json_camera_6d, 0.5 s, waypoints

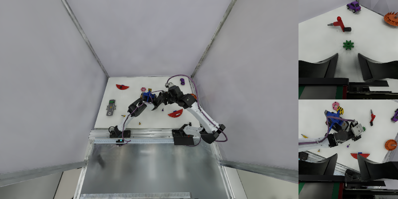R 161 1 789, -24 -19 95, 93 -31 18, 69. L 191 -28 1091, 62 -53 58, 77 55 -32, 69. Camera 970, -2 -49 -87
{"right": {"position": [0.161, 0.001, 0.789], "rotation": [-0.260, -0.932, -0.251, 0.934, -0.309, 0.179], "gripper": 0.069}, "left": {"position": [0.191, -0.028, 1.091], "rotation": [0.148, -0.643, -0.751, 0.767, 0.554, -0.324], "gripper": 0.069}}

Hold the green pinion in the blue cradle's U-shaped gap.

{"right": {"position": [0.160, 0.001, 0.789], "rotation": [-0.261, -0.932, -0.250, 0.933, -0.310, 0.181], "gripper": 0.069}, "left": {"position": [0.209, -0.042, 1.105], "rotation": [0.148, -0.646, -0.749, 0.766, 0.554, -0.326], "gripper": 0.070}}
